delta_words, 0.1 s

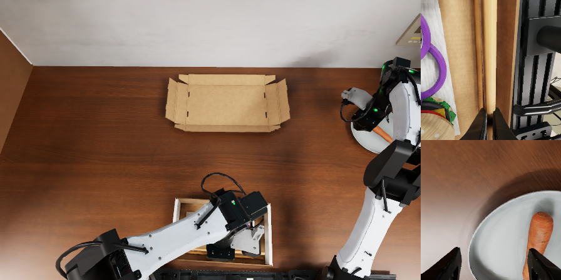R 484 782 425, 8 99 8, 71 -11 69, 53. L 15 774 40, -4 96 -27, -6 -27 -96, 6. Camera 868, -1 91 42, 100 1 0

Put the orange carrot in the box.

R right 37 up 9 away 5 tipaway 3 cw 1 tipright 2 close 1 L right 0 tipaway 0 close 6
